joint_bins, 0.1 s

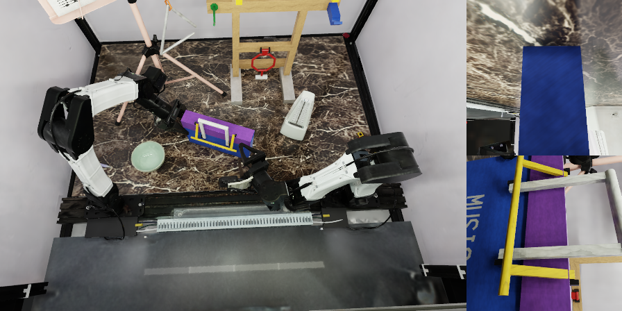R joints 99 97 33 51 66 -70, 117 -34 147, 87 49 -11, 16 -7 98, 81. L joints -24 107 70 -50 47 -96, 258 146 83, -27 -69 -67, 94 -35 -1, 41. Camera -189 -3 878, 38 -1 -92, -4 -100 -1

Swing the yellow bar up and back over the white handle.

125 130 130 130 125 127 220 128 128 128 128 128 128 0
